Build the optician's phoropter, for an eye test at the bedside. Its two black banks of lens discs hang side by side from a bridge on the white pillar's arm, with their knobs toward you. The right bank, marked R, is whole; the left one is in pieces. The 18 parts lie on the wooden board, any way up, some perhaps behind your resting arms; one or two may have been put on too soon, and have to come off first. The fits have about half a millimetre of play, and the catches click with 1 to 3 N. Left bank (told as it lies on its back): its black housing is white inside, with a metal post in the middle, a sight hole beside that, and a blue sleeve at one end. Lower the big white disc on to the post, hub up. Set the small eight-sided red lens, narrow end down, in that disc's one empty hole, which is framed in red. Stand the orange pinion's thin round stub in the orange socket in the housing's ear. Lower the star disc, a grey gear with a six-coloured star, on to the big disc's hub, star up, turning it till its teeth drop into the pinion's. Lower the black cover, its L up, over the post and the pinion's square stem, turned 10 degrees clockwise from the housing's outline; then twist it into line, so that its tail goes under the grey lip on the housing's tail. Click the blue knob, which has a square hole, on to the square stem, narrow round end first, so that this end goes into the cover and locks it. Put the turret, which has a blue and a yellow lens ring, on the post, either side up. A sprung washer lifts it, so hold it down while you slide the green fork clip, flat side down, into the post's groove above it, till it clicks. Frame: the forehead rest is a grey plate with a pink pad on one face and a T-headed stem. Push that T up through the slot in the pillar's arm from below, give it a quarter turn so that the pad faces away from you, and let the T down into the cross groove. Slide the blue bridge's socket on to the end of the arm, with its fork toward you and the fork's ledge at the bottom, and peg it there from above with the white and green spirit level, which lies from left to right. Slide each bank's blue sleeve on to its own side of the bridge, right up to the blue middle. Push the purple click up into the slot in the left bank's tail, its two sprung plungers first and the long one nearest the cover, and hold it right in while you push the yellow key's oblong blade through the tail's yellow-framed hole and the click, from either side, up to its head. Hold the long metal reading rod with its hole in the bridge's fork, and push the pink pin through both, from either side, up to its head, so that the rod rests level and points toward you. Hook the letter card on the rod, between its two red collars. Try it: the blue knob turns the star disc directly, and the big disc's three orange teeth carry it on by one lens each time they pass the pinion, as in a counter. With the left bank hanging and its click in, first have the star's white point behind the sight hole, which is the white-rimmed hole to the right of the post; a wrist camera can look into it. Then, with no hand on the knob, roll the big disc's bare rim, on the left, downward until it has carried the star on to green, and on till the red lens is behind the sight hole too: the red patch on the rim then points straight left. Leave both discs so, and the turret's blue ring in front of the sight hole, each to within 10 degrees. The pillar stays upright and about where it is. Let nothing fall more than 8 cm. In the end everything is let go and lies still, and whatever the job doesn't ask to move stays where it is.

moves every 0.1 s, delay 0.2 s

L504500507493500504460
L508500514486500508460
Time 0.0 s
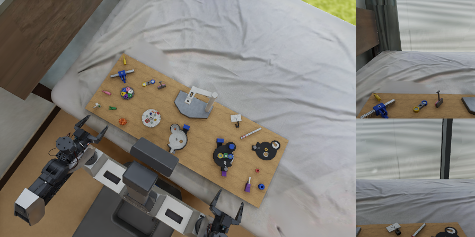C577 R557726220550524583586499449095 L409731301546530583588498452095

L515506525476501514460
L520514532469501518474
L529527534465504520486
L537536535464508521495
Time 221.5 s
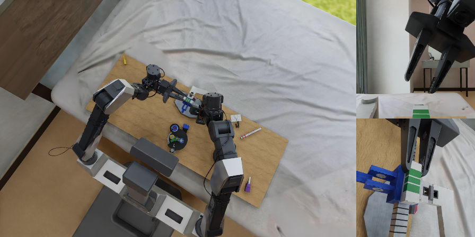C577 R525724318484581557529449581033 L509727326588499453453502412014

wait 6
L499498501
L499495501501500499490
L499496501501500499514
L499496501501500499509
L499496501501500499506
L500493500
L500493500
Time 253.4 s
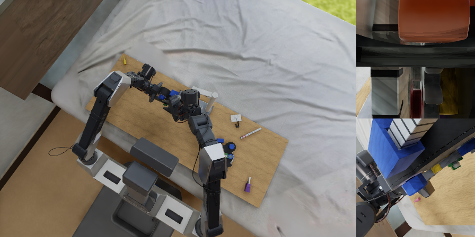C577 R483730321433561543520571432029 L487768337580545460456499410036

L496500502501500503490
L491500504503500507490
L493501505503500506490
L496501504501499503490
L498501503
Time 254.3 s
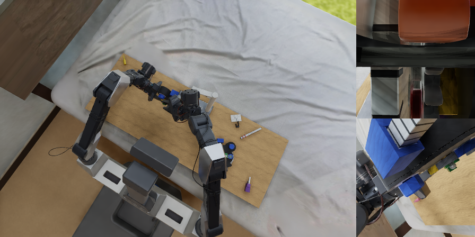C577 R483730321433561543520571432029 L486768338578549461455499411036

L496498497
L497501497
L497502498
L498504500
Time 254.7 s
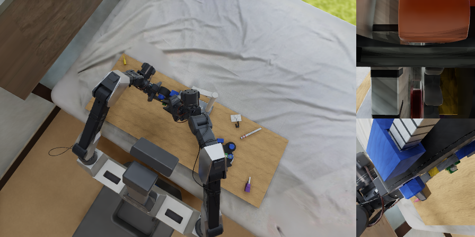C577 R483730321433561543520571432029 L486767338578550461456498410036

L498505502
L498506503
L499506505
L498503505
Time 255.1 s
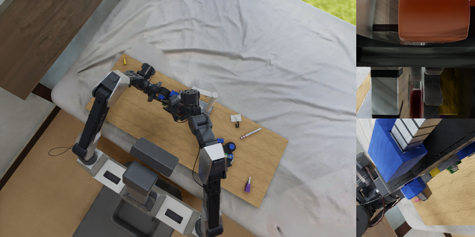C577 R483730321433561543520571432029 L486768338578549461456499410036

L498502505
L497499504
L497497503
L496496501
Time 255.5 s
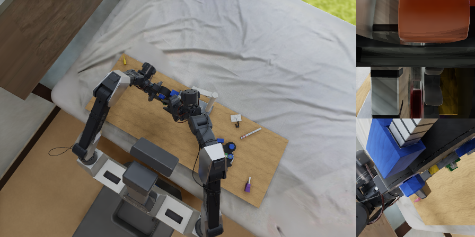C577 R483730321433561543520571432029 L486768338578549460455499411036

L496496499
L496498497
L496499496
L497503497
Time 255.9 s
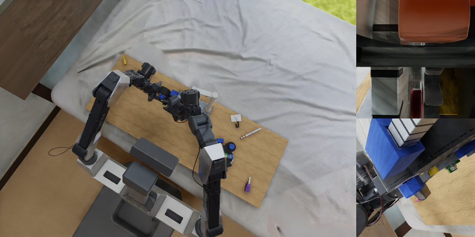C577 R483730321433561543520571432029 L486767338577550461456498410036

L497506499
L498506502
L499507504
L499506506
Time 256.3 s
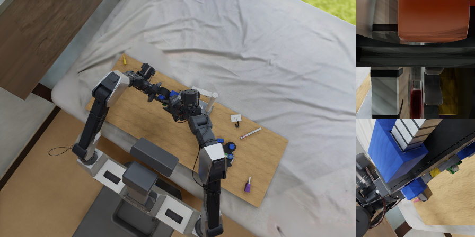C577 R483730321433561543520571432029 L486768337578549462456499410036

L498505507
L497502504
L495499500
L495500500
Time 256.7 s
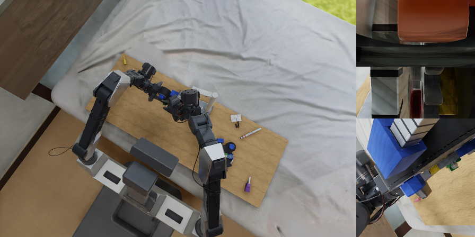C577 R483730321433561543520571432029 L487768338578549460455500411036

L496499501
L497500501
L497500501
L497500501
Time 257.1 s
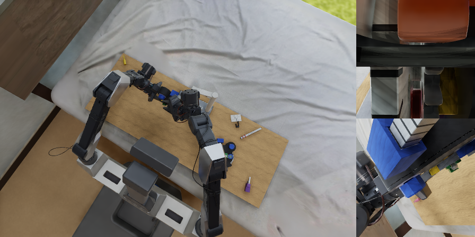C577 R483730321433561543520571432029 L486768338578549461455499410036

L497500501
L498500502
L498501502
L498501501
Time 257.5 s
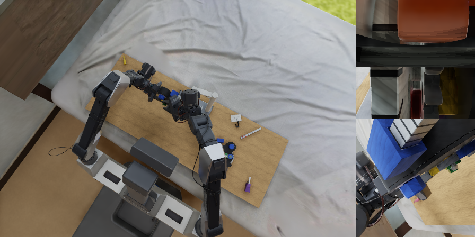C577 R483730321433561543520571432029 L486767338577550461456499410036

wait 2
L502500499
L504500498
L506500497
L508501496
L508501495
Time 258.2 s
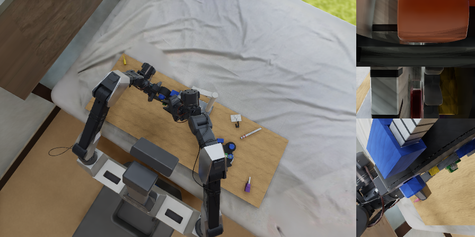C577 R483730321433561543520571432029 L486768338578550462456499410036

L500500500
hold
hold
hold
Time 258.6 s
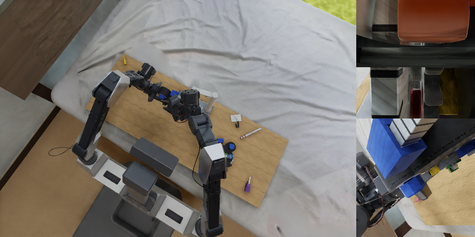C577 R483730321433561543520571432029 L486767338578550462456498410036

hold
L503501499
L504502498
L507502496
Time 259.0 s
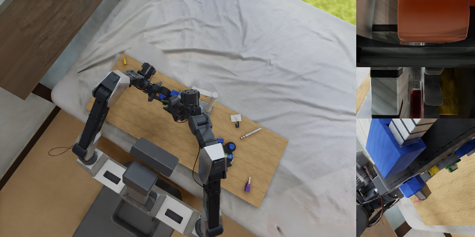C577 R483730321433561543520571432029 L486767338577550462456499410036

L509502495
L500500500
L500500500500500500490
hold
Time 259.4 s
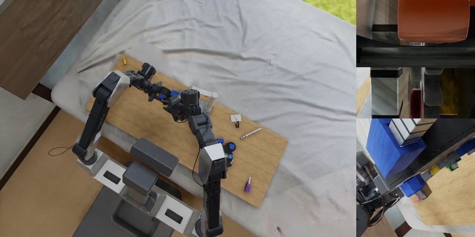C577 R483730321433561543520571432029 L486768338578550462456499410036

hold
hold
hold
L500502498500501501490
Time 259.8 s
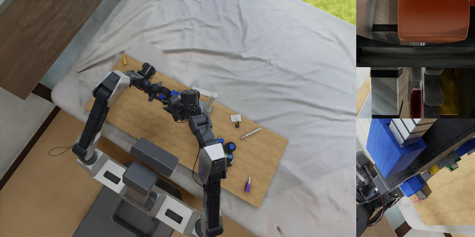C577 R483730321433561543520571432029 L486768338578550462456499410036

L500503496500502502490
L501502497
L501502498
L501501499
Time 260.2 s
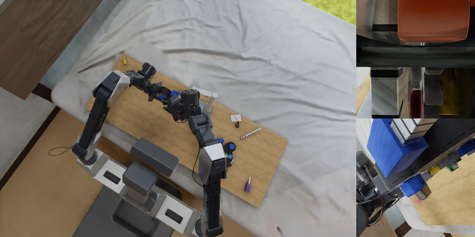C577 R483730321433561543520571432029 L486768338577551462456499410036

L501499499
L500498498
L500498497
L500498497
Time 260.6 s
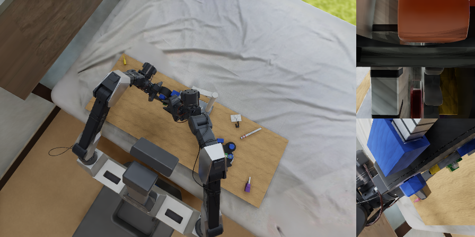C577 R483730321433561543520571432029 L487767338577551461455498411036

L499498496
L499500496
L499501496
L500502498
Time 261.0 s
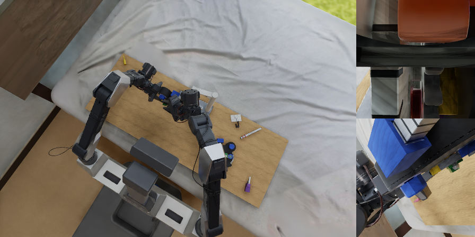C577 R483730321433561543520571432029 L486767337576551461455498410036

L500504499
L500504500
L501504501
L501502501
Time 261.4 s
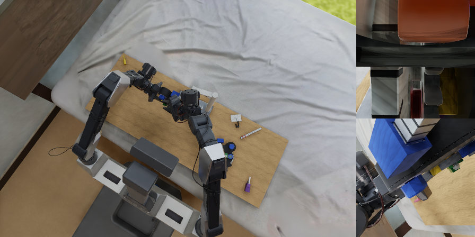C577 R483730321433561543520571432029 L486767337577551461456499410036

L500501501
L499499500
L499497500
L499499499
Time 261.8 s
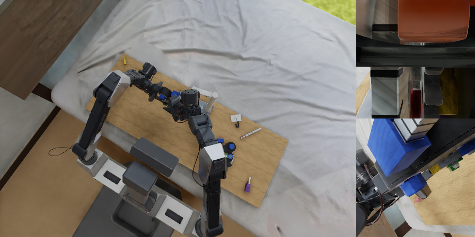C577 R483730321433561543520571432029 L487767338577551461455499411036

L499500498
L499500498
hold
hold
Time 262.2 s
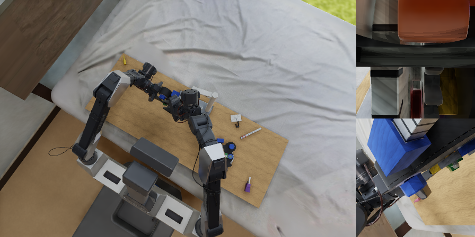C577 R483730321433561543520571432029 L487767338576551461455499411036

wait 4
L502500498
L504500497
L507500496
L508500496
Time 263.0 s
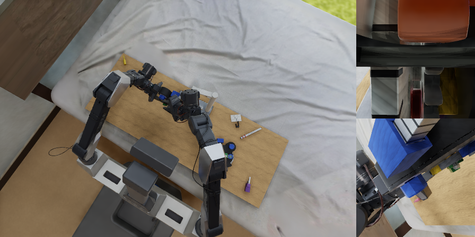C577 R483730321433561543520571432029 L487767337577551461455499411036

L507500496
L507500496
L507500496
L507500496
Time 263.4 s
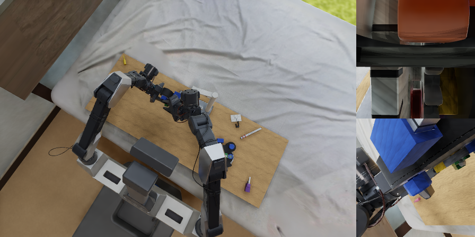C577 R483730321433561543520571432029 L489767336576551461455499411036

L507501496500500501490
L508501496
L507502496
L506503497
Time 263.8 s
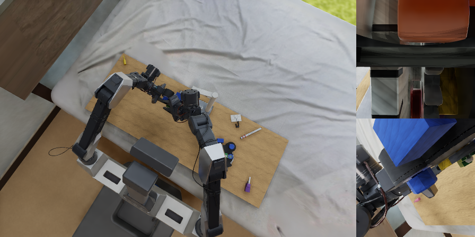C577 R483730321433561543520571432029 L491767335576551461455498411036

L506503497
L504503497
L502503498
L501503499
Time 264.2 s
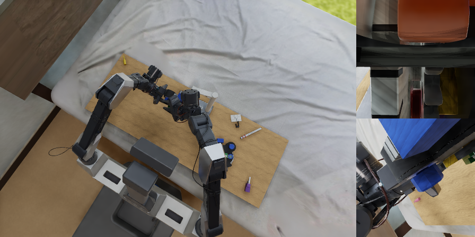C577 R483730321433561543520571432029 L493767334576552461455498411036

L502503499
L501503498
L501503499
L501502499
L501502499
L501501499
hold
L502501497
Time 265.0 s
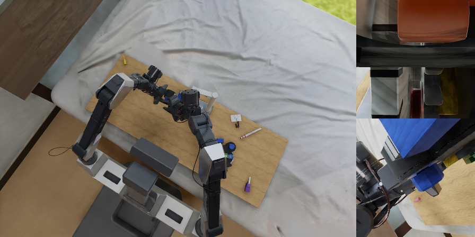C577 R483730321433561543520571432029 L493767334576551461455498411036

L503501495500501500490
L503500495
L503500496
L501500498
L499500500
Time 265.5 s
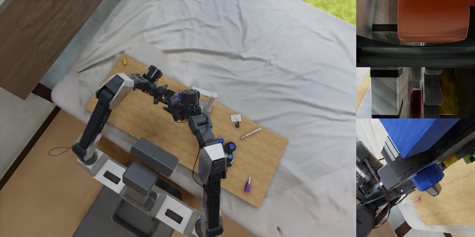C577 R483730321433561543520571432029 L493767334577551461455499411036

L499500501500500500490
hold
hold
hold
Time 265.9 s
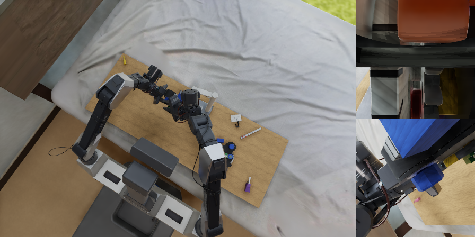C577 R483730321433561543520571432029 L493767334576551460455498411036

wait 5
L499499500
L500498499500501499490
L500499499500501499514
L500499500500500500509
L500499500500500500507
hold
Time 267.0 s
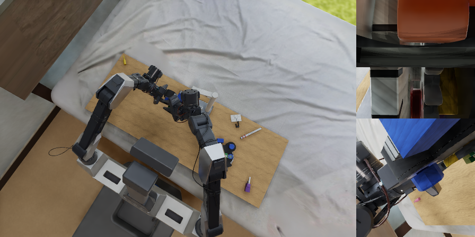C577 R483730321433561543520571432029 L493767334576551461455499411040

hold
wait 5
R512504493501500496515 L494495503
R523507485502500491515 L488491507
R535511474502500486509 L481486514
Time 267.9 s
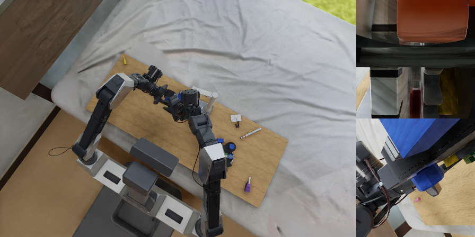C577 R483730321433561543520571432029 L493767334576551460455498411044

R543509469503500484500 L475484519
R547513464501499483500 L469489524500493505490
R548514463500498482500 L465495528500488510490
R549516462498497483500 L461505534499480517494
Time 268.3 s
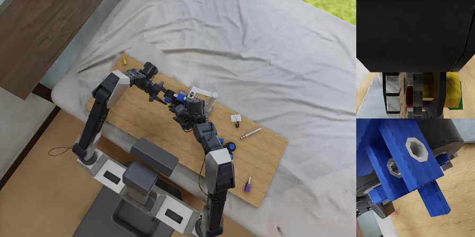C577 R495738310446573542537566434044 L487762336576551459454498411042

R548516462497497484500 L457512538498474521500
R549517462496497484500 L455517541499468522500
R548518461495496484500 L454520542500464522500
R548519461494495485500 L454520541501461519500
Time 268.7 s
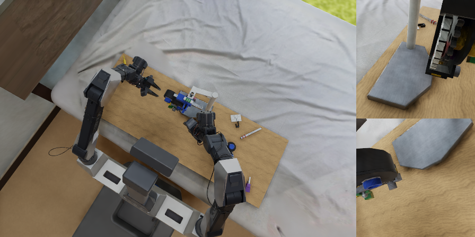C577 R513746295463585537556553436044 L473766349570569479484487402035

R547519460492494486500 L455520540502460516500
R548520460491494488500 L455522539503458513500
R547520461491494489500 L455524538503457511500
R548522460489495490500 L455524536505457508500
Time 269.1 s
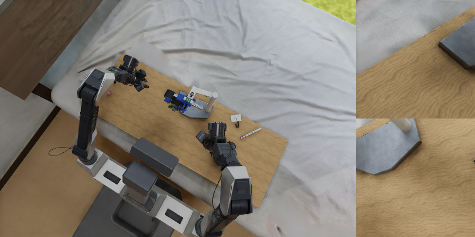C577 R531754280478594527572534440044 L456774365551585514542490410035

R547522459488494491500 L455525536507457506500
R548523459488494492500 L455528533508457503500
R547523459487494494500 L455529533510457501500
R547523459486493496500 L456529530511459499500
